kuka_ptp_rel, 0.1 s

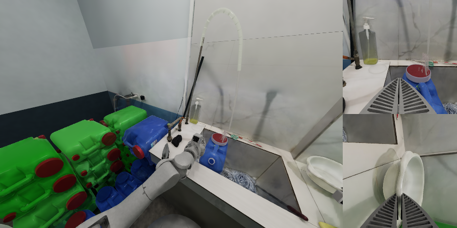R joints -114 -26 47 -113 -26 -17 8, 257 -787 99, 65 -62 -44, 27 -35 90, 7. L joints 44 13 49 -117 -22 37 23, 548 -194 143, 78 -54 -31, -57 -82 0, 0. Base. Camera 49 24 637, 87 0 -50, 0 -100 0

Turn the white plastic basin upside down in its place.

R: PTP_REL {A1 -0.14, A2 0.52, A3 0.88, A4 -0.94, A5 0.85, A6 0.10, A7 0.65}
R: GRIP(0.0)
